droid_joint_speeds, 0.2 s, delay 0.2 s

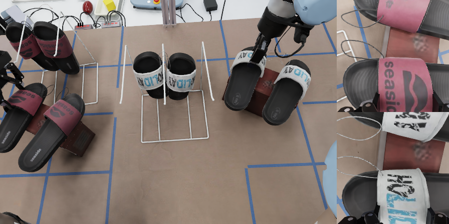R joints 83 -66 80 -94 -82 106, 628 -277 201, -13 16 -98, -89 41 19, 61. L joints -61 -109 -86 -95 88 134, 524 500 204, -28 -19 -94, -93 29 22, 66. Camera 175 -19 797, 42 4 -91, -3 -100 -6

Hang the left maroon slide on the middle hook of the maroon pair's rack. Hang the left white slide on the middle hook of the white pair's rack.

[0.03, -0.17, 0.21, -0.14, 0.03, -0.08, 0.55, 0.04, 0.08, -0.07, 0.13, -0.03, 0.13, 0.55]
